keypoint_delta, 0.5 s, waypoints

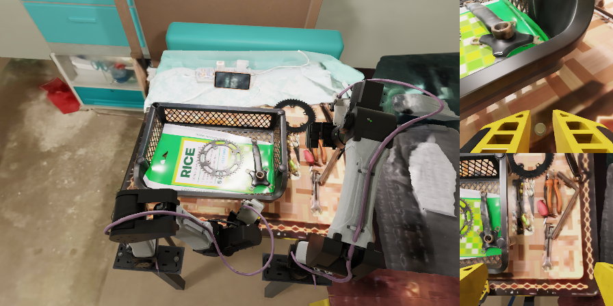R 277 618 426, 5 87 48, 100 -2 -8, 94. L 80 889 319, 48 52 71, 82 1 -57, 19. Camera 922, 0 85 53, 100 -1 0

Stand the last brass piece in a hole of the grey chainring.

R500500500 L497512500498499502506499497
